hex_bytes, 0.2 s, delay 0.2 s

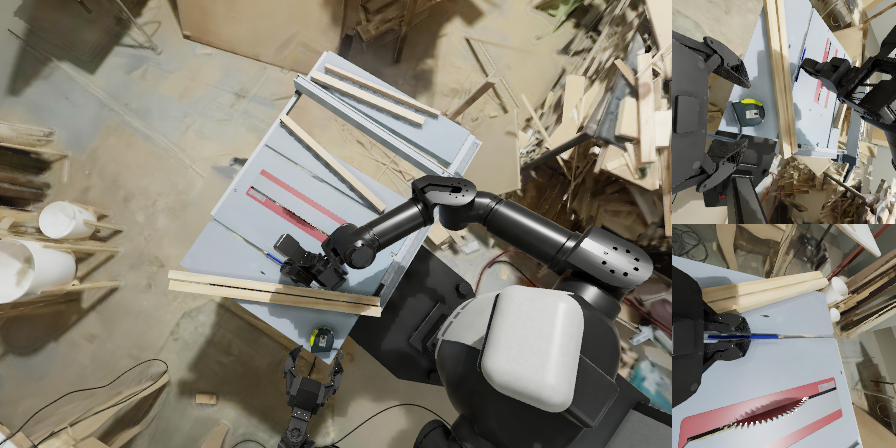R -156 1000 27, -53 84 10, 53 24 81, 6. L -45 944 -208, 20 76 61, 95 -1 -30, 92. Camera 1023, 0 99 15, 100 0 0

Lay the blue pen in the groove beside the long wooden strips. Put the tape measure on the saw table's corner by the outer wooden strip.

7E780582A8047FF80AFFF7FA7C06CF7FA801801000
